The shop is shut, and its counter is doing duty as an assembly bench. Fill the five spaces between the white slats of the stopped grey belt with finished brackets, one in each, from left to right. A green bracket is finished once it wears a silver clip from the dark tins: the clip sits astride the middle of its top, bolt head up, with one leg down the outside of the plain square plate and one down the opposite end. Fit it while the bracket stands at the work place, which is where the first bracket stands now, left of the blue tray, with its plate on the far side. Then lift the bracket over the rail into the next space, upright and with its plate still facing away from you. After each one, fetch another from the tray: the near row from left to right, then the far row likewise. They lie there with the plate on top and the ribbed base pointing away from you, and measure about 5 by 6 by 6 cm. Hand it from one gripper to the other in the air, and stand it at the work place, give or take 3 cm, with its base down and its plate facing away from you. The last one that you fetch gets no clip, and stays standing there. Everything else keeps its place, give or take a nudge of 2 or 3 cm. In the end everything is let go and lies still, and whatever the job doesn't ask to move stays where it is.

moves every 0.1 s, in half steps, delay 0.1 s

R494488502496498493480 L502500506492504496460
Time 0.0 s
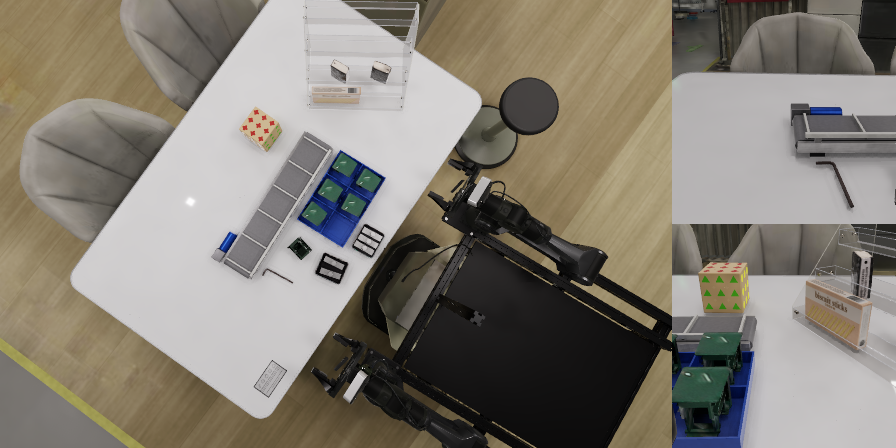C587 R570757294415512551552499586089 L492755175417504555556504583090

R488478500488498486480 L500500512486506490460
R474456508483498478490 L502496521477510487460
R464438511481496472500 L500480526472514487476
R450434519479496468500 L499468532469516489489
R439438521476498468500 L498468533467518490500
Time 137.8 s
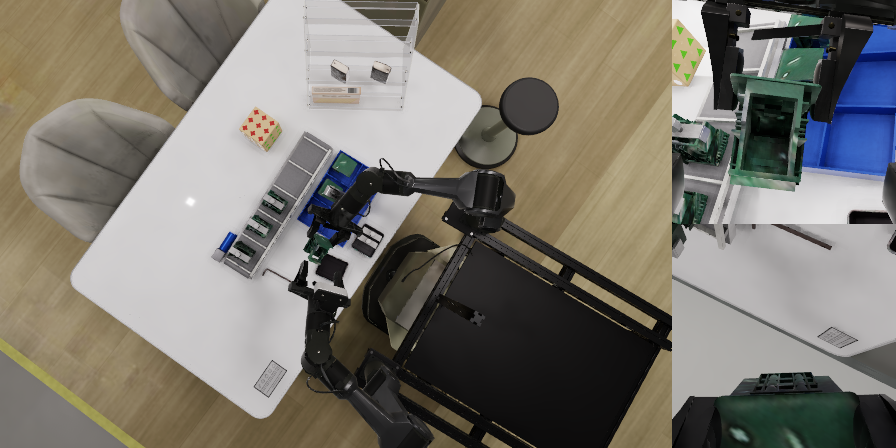C587 R488751251444554437582543463050 L490738234503558581586540468079

L489508548492498510500
L490510547496498508500
L491510544
L494508542
L494504538507496503500
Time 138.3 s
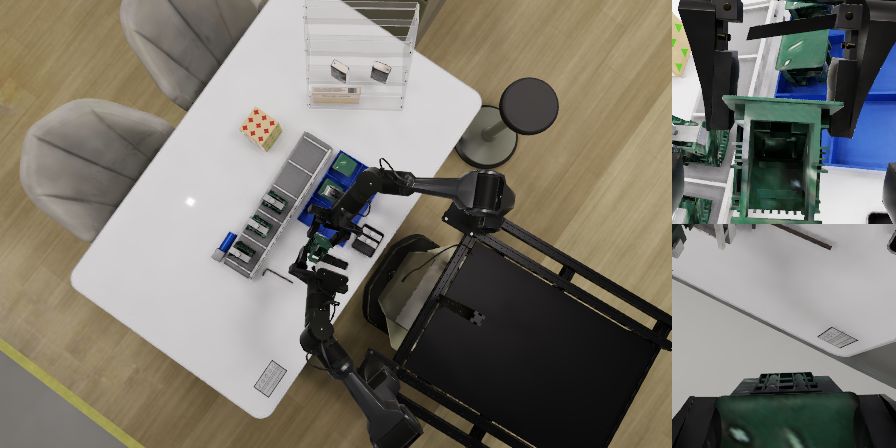C587 R488751251444554437582543463050 L489743242501565576583542463079

L494500535507496503500
L495492525507496503500
L497486517508498502500
L496480512508498502460
L496480512508498502460
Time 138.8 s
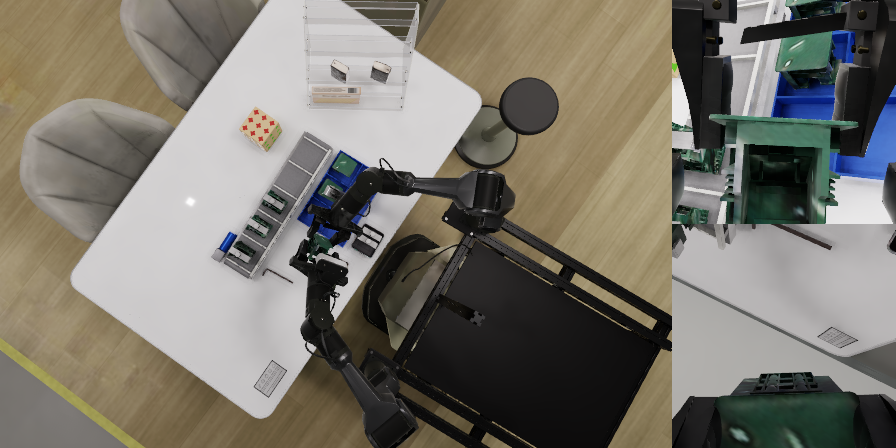C587 R488751251444554437582543463050 L489746246500565576583543463072

L497480509507496500470
L497482509507498500485
L497482509507496500485
L497482509507498500485
R498500501500500500521 L497480509507498500490
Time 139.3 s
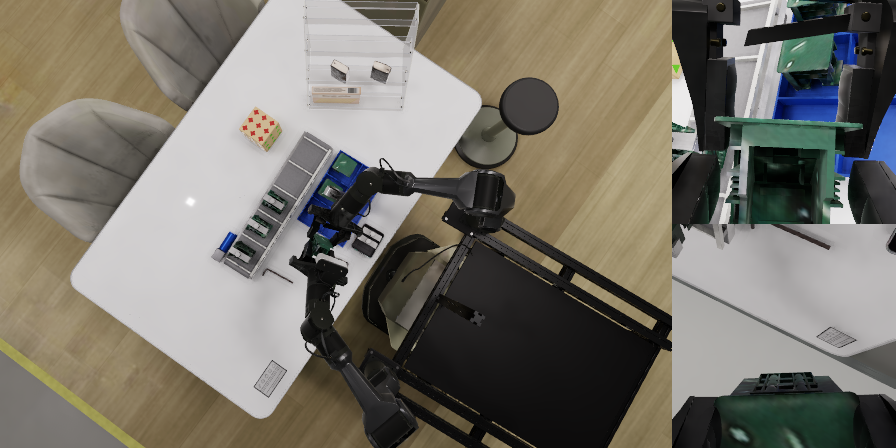C587 R488751251444554437583543464050 L489746246500565576583543463050

R498500501500500500521 L498480508507498500490
R498500501500500500514 L497480509507496500490
L498478508508496502490
L498478508507498500490
L498478508508498502490
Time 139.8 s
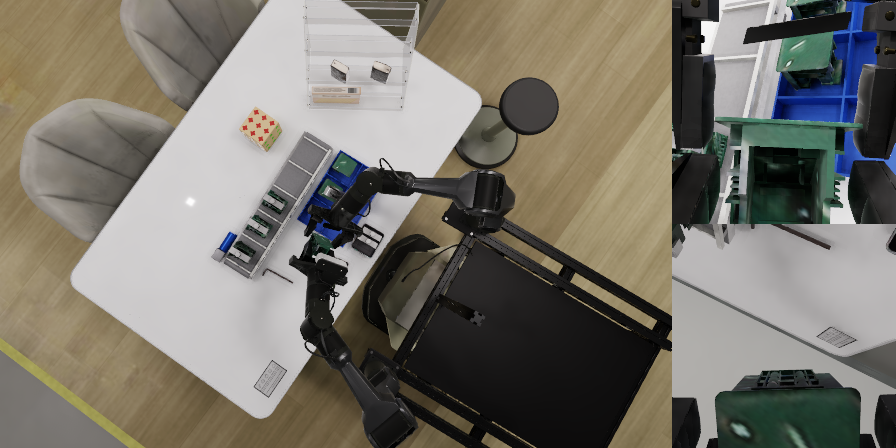C587 R488751251444554437582543464069 L489747246500565576583543463050

L498478508508498502490
R518486512500498500500 L498478508508498502490
R535472525500496500500 L498478508507496500490
R546464548509492499500 L494486506506490498490
R552464564517490501500 L492496503504482495490
R543490565529484500500 L484502501503470493490
R532510563538482499500 L482508498503462491490
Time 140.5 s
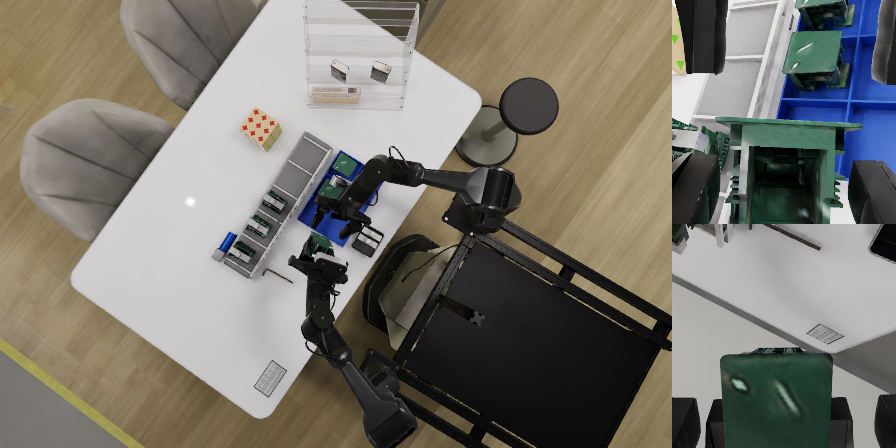C587 R494746258447556437584544469069 L488747247498565576585541468050

R524520558543478500500 L477510498503458491490
R521522558545478499500 L476510499503456491490
R521524561545478499500 L472510502503454491490
R519528562545478499500 L472512502503454491490
R519528564546478501500 L471510503504456492490
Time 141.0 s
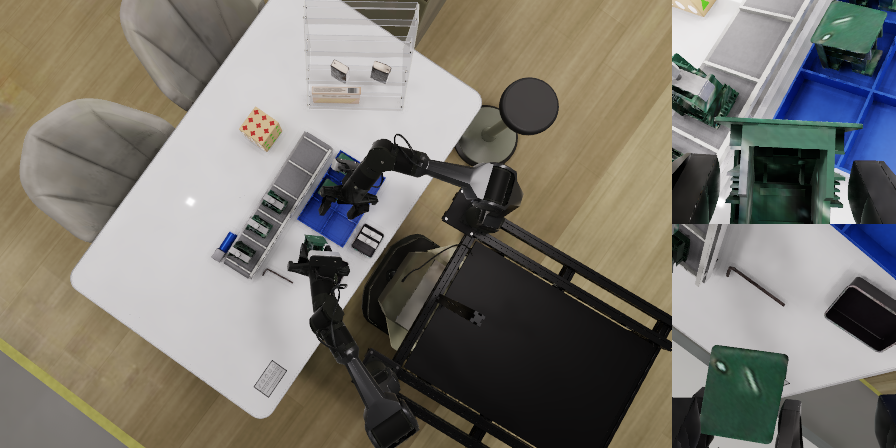C587 R499747268455572446586550495069 L485752246483567572595531493050

R517528566546478501500 L469512504506458494490
R516526568546478501500 L471508507507458493490
R516526568548478500500 L471504510508460494490
R517524570549480501500 L472504509507460496490
R517522570549480501500 L474502508505462497490
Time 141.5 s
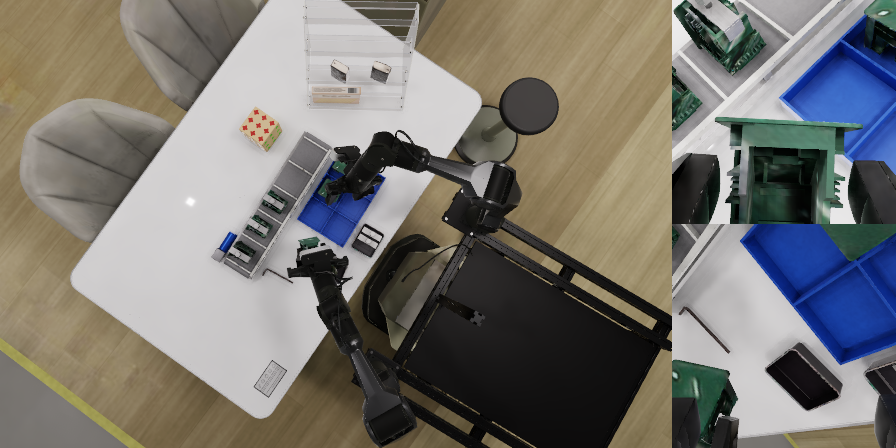C587 R503751278463584461584548524069 L482759245470573562595520522050

R515518574550480503500 L472500509505462497490
R513512578552480506500 L473496510505462497490
R513510578555480507500 L473496510505462497490
R514510579555480507500 L472496509505464497490
R516514578553478504500 L469496508503464498490
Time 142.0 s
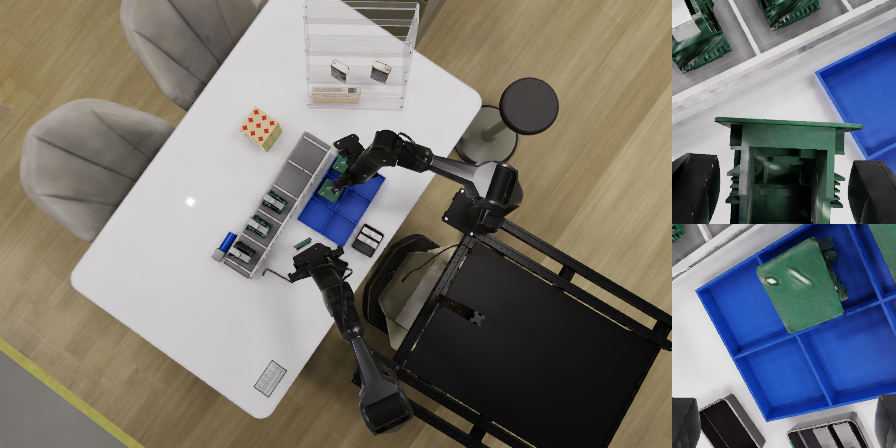C587 R507754289466592480578539549069 L479765244460578548585512551050

R516516578554478502500 L468496507503464498490
R514514579554478502500 L470496505502464499490
R513512582555478504500 L469496504502464499490
R513510582555476504500 L468496502502464499490
R512508583558476505500 L468496502500462500490
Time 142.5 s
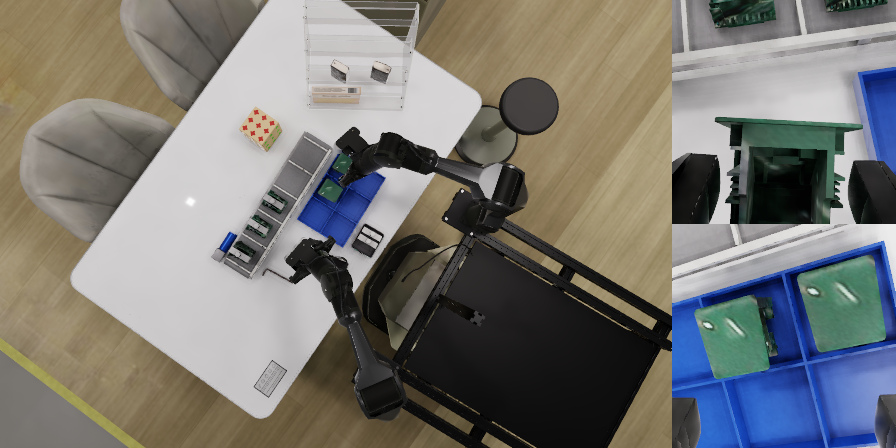C587 R511757299467594500567523570069 L475770244456583534566504575050

R512508583558476505500 L468500499500464500490
R508504578554478505500 L469500497500466500490
R503500563544482505500 L472492497501478504490
R501496552534488504500 L474492498499490510490
R498494544528490506500 L477492498500498512490
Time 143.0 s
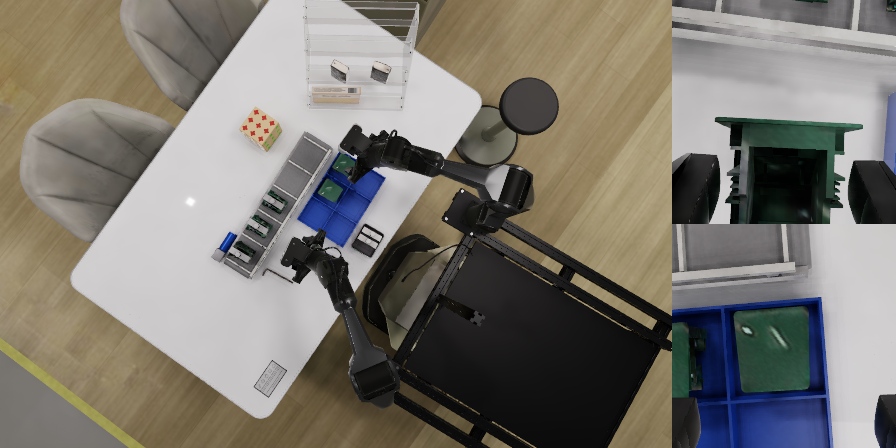C587 R514760308465592517556506583069 L473775244456587522545500589050

R498492540525492505500 L478492500499502513490
R496492538525492505500 L478492500500504514490
R496492538524494503500 L478492500500506514490
R496492538524494503500 L477492498500506514490
R495492537522494505500 L477494498498506516490
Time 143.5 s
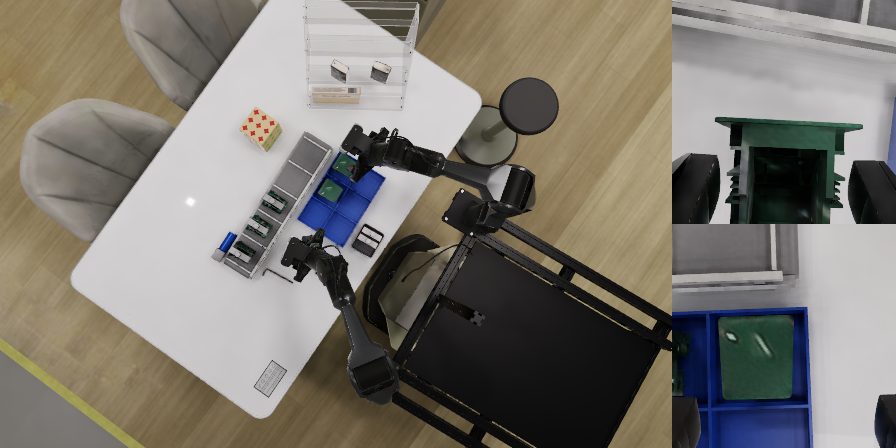C587 R514760310464591521553501585069 L473779245456587521543499591050

R496492534522494505500 L479490497498506516490
R495492532520494506500 L479484497498506516490
R495490532519496504500 L481478496498508516490
R494490530518496505500 L481476496498508516490
R494490530518496505500 L481478496498508516490
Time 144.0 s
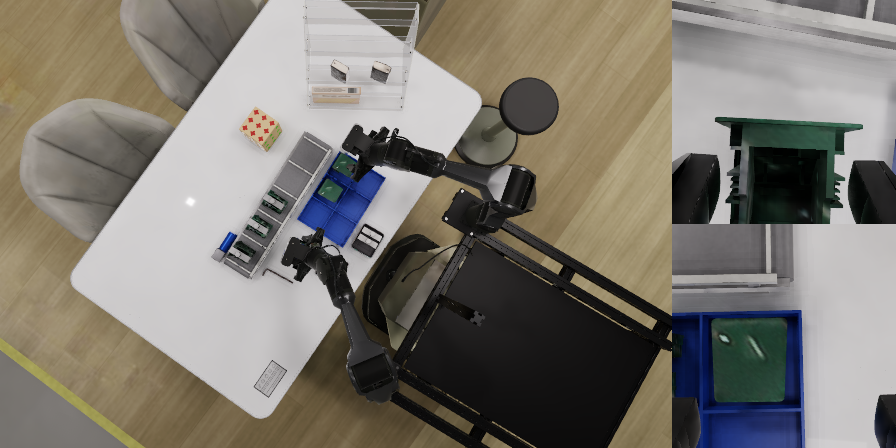C587 R515760311464591522552500585069 L473781245456587521542499591050

R494490530518496505500 L481476496498508516490
R493490529518496505500 L481476496498508516490
R494490528518496505500 L481476496498508516490
R494490528518496505500 L481476496498506516490
R494490528518496505500 L481476496498506516490
R493490529517496503500 L481476496498506516490
R493490529517496503500 L481476496498508516490
R495492525514498503500 L481476496498508516490
